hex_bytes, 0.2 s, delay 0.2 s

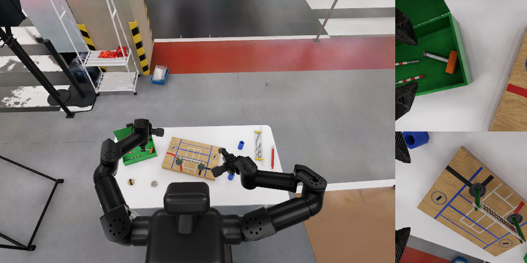R 144 1141 537, -19 85 49, -39 -53 75, 95. L -374 1230 683, -19 98 3, 9 5 -99, 59. Camera 1327, 0 84 55, 100 1 0

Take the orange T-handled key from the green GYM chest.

80080080080080080000083E7D585182E7468E26C7
